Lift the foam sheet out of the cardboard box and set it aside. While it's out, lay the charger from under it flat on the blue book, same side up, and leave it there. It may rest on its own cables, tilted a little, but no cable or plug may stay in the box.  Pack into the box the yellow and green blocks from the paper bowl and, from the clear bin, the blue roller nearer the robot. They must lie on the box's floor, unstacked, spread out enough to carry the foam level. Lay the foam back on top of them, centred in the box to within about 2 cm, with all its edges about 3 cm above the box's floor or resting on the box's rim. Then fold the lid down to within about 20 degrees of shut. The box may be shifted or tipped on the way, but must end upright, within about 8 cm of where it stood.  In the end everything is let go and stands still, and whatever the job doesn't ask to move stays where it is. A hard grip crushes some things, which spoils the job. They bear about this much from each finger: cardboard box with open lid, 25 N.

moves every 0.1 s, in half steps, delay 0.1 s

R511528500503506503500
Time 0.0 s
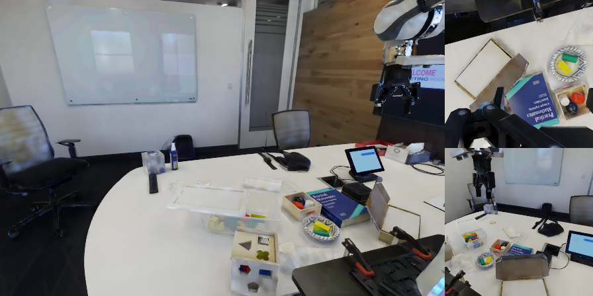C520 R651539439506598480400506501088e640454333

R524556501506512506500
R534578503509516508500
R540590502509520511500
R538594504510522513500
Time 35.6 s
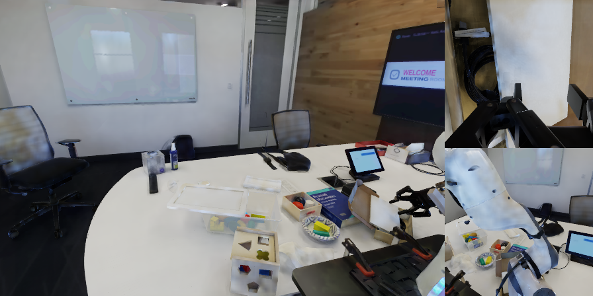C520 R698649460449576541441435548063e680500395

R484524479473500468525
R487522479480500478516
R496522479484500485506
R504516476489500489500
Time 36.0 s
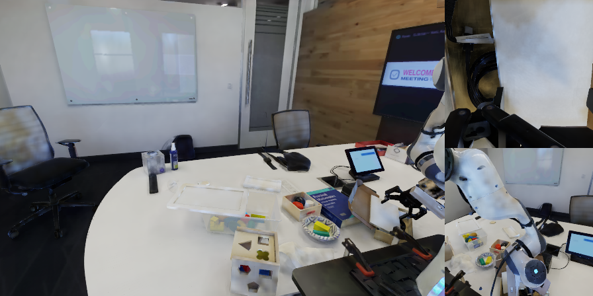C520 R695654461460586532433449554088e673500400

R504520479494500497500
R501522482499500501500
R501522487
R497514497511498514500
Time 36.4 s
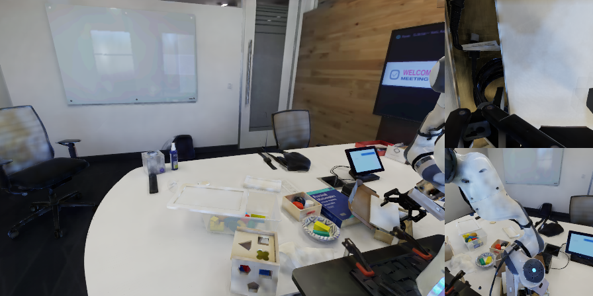C520 R695657459461587530433450555088e673501400

R493506507523498525500
R490500513524498527500
R493498513521498521500
R492498514517498514500
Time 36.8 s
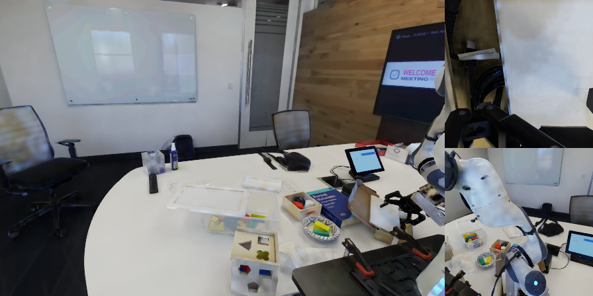C520 R694657460452579537439439551088e677504399

R486500514511498508500
R485500510509496506500
R487500507506496503500
R492498506507496501500
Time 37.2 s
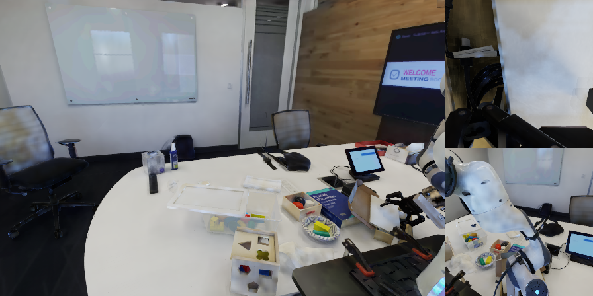C520 R693658461449577539442436550088e680505398

R494496503507496501500
R496496501506498500500
hold
hold
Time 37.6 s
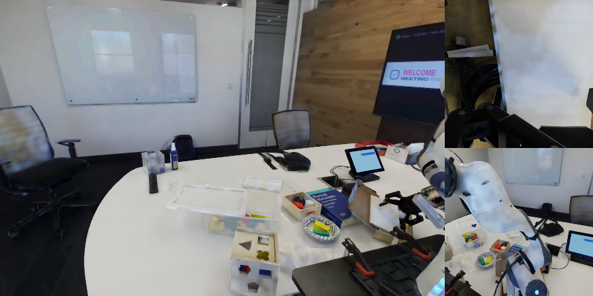C520 R692658462449576540441435548088e680506398

R499498496
R499500496
R500500494
R500500494
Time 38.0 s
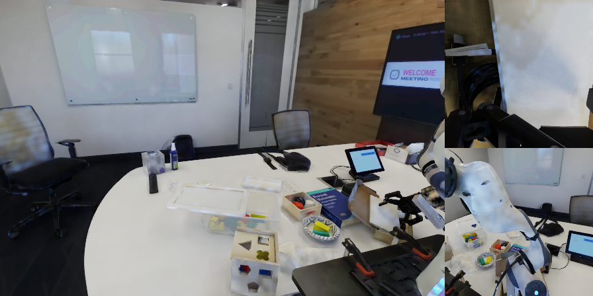C520 R692657462449575541441434547088e680506398

R500500494
R499498496
R497498497
R497498497
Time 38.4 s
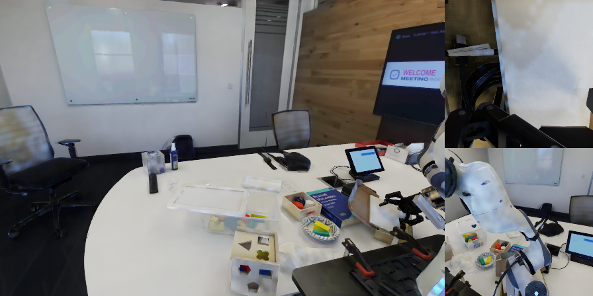C520 R692658461449576541441434548088e680506398

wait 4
R499488499503498506500
R500480497506498508500
R501466499510500513500
R504456499513500515500
R511448497517500520500
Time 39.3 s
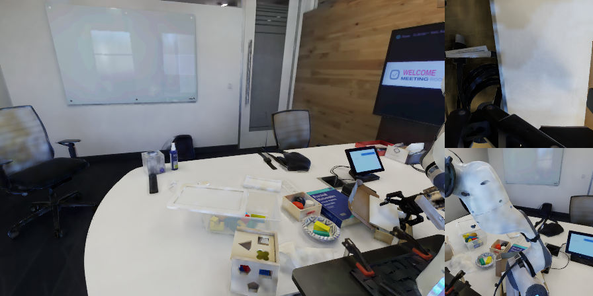C520 R692656461446572542444431545088e681505397

R518442490519500521500
R522442486519500524494
R524444484519500524494
R520452486517498522484
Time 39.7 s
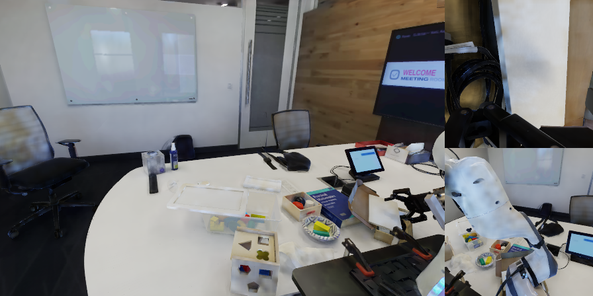C520 R694647460438560550454420538082e686504393

R515460490516498521488
R510468496513496515477
R506476500510496513486
R503484503507494510472
